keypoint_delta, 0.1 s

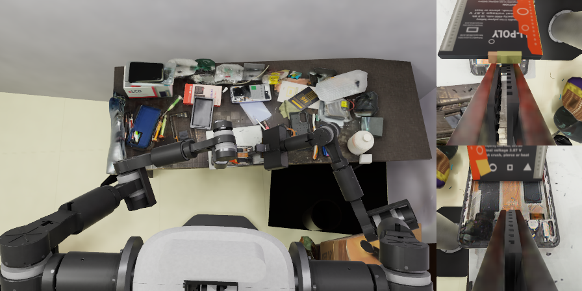R 114 1245 348, -71 71 0, -1 -1 100, 0. L -6 1188 337, -3 100 2, 0 2 -100, 4. Camera 1280, -1 96 29, 100 1 0

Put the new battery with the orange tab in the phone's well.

R500498502500499500500499500 L491505501503501504503501495
